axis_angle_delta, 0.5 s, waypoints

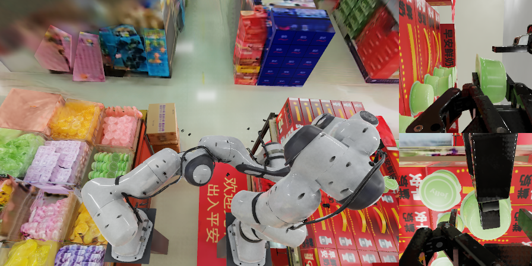R 331 -634 335, 0 0 -100, 100 0 0, 79. L 331 -630 329, 14 -99 -1, 0 -1 100, 33. Camera -142 -35 1321, 51 1 -86, 4 -100 1

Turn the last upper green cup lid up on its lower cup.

right position: 0.0 0.0 2.9; rotation: -0.42 -0.80 0.43 0.1; gripper: 8.8
left position: 0.0 -0.1 0.2; rotation: 0.14 -0.99 0.00 35.1; gripper: 1.5
